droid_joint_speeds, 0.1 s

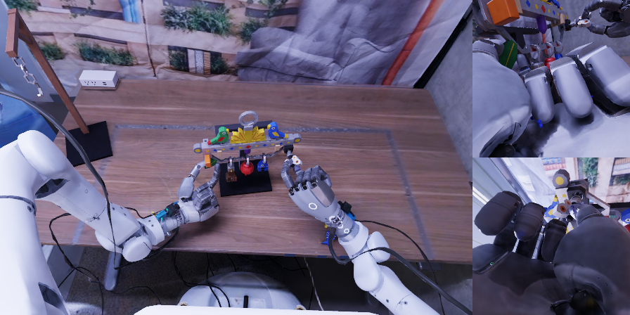R joints -58 -44 -37 -90 -102 -38 -58, 493 -108 216, 97 23 7, 18 -53 -83, 7, tips -43 -157 234, -43 -171 235, -19 -135 143, 4 -133 146, 21 -137 140. L joints -34 32 165 -102 171 -10 -68, 506 110 173, 53 -42 74, 12 -83 -55, 21, tips -78 151 215, -80 184 217, -35 141 113, -14 141 110, 7 145 107. Camera 30 10 881, 58 4 -81, 6 -100 0

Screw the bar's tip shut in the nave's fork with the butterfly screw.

[0.07, -0.12, -0.20, -0.02, 0.13, -0.16, 0.02, 1.00, 0.000, 0.000, 0.000, 0.000, 0.000, 0.000, 0.000, 0.000, 0.000, 0.000, 0.000, 0.000, 0.000, 0.000, 0.000, 0.00, 0.00, 0.00, 0.00, 0.00, 0.00, 0.00, 1.00, 0.000, 0.000, 0.000, 0.000, 0.000, 0.000, 0.000, 0.000, 0.000, 0.000, 0.000, 0.000, 0.000, 0.000, 0.000]
